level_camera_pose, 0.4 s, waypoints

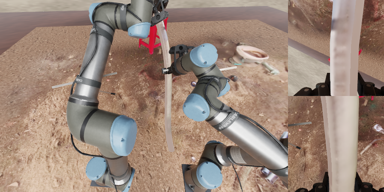R 145 427 545, -18 73 66, 97 2 23, 40. L 66 188 731, 23 53 81, -88 48 -6, 43. Camera 994, 0 76 65, 100 -1 0
R536607386482573566597502523040 L516547433523553581412548494043

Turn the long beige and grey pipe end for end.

R518615381491568573595528486000 L533554427539560570408523531002
